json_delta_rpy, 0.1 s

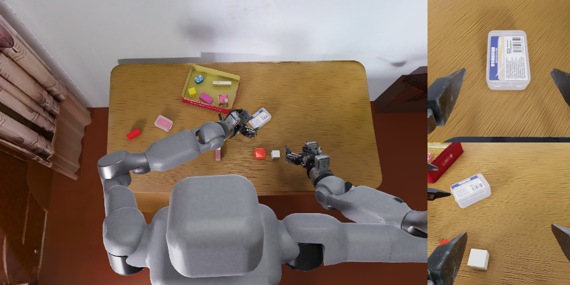R 376 -333 153, 75 15 -65, 20 -98 0, 87. L 512 -173 80, 46 -60 -65, -80 -60 -1, 88. Camera -11 1 1405, 31 0 -95, -2 -100 0

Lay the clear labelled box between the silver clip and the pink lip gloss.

{"right": {"grip": 1.00}, "left": {"position": {"x": 0.3, "y": 0.2, "z": 0.6}}}
